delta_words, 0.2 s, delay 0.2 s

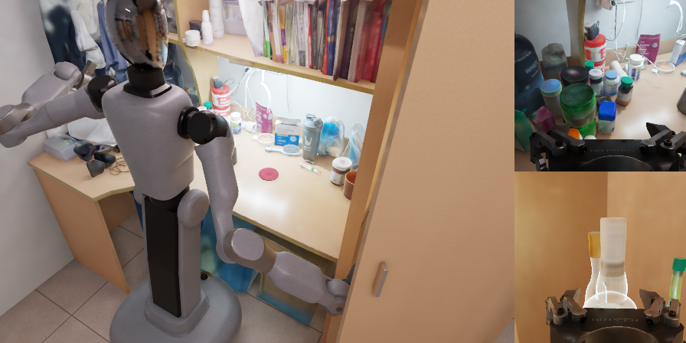R 483 1054 819, 83 17 52, 53 0 -85, 79. L -574 804 1567, 64 59 49, 61 -1 -79, 102. Camera 1103, 0 62 79, 100 0 0

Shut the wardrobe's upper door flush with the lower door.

R left 54 up 12 near 33 tipleft 1 open 1
